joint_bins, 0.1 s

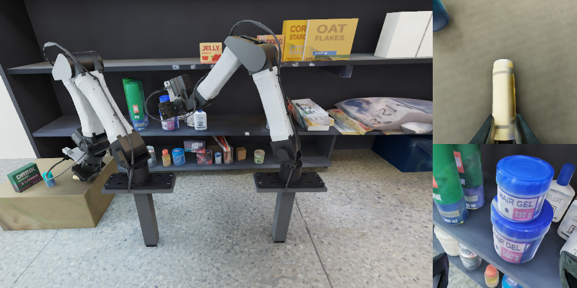R joints 56 113 64 27 22 4, 353 184 132, 79 50 -36, 56 -83 8, 86. L joints 56 123 24 47 -8 -11, 168 521 -88, 23 59 -77, 94 -34 2, 16. Camera -556 -1 439, 89 -1 -46, -1 -100 0

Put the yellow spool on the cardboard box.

127 130 131 128 128 128 222 128 129 128 130 128 128 24
